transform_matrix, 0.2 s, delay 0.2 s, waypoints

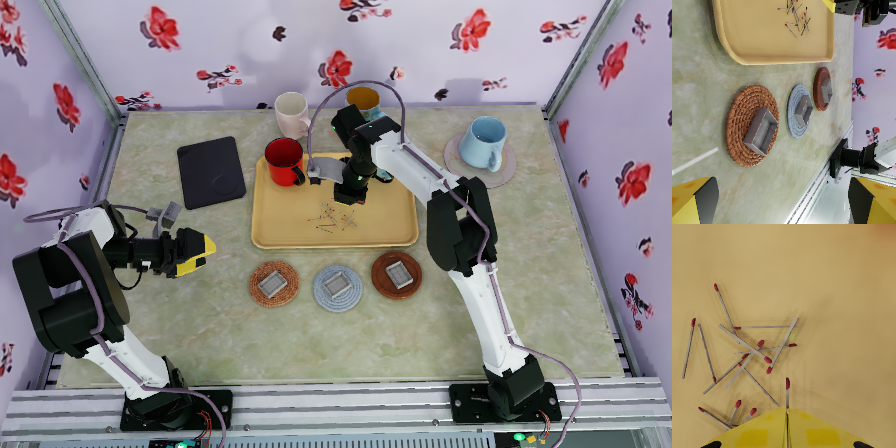R 442 -12 52, 6 30 -95, 99 -15 1, 0. L 269 262 116, 19 -86 -47, -6 -49 87, 67. Camera -158 16 955, 51 -1 -86, -2 -100 0
right matrix: 0.139 0.988 0.060 0.442 0.941 -0.151 0.303 -0.012 0.309 0.015 -0.951 0.052; gripper: 0.000
left matrix: 0.979 -0.060 0.193 0.269 0.140 -0.489 -0.861 0.262 0.146 0.870 -0.471 0.116; gripper: 0.067

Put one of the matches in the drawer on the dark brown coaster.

right matrix: 0.131 0.989 0.069 0.442 0.940 -0.146 0.309 -0.013 0.315 0.025 -0.949 0.060
left matrix: 0.979 -0.060 0.196 0.268 0.142 -0.491 -0.860 0.261 0.148 0.869 -0.472 0.116; gripper: 0.068
